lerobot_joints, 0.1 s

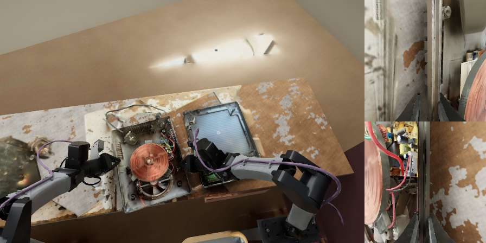R joints 46 109 52 10 -15 50, 286 -46 43, 29 65 -70, 14 -75 -64, 7. L joints -15 99 42 0 29 -36, 333 226 42, 34 -59 -73, 8 -76 65, 14. Camera 5 -1 951, 46 -7 -88, -14 -99 0
{"right_j1.pos": 45.7, "right_j2.pos": 109.1, "right_j3.pos": 52.3, "right_j4.pos": 10.2, "right_j5.pos": -14.5, "right_j6.pos": 49.9, "right_grip.pos": 8, "left_j1.pos": -15.2, "left_j2.pos": 98.7, "left_j3.pos": 42.2, "left_j4.pos": 0.1, "left_j5.pos": 28.8, "left_j6.pos": -35.9, "left_grip.pos": 16}

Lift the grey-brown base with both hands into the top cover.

{"right_j1.pos": 45.6, "right_j2.pos": 109.1, "right_j3.pos": 52.1, "right_j4.pos": 10.4, "right_j5.pos": -14.3, "right_j6.pos": 50.1, "right_grip.pos": 0, "left_j1.pos": -15.8, "left_j2.pos": 100.3, "left_j3.pos": 43.9, "left_j4.pos": 0.6, "left_j5.pos": 27.0, "left_j6.pos": -37.0, "left_grip.pos": 0}
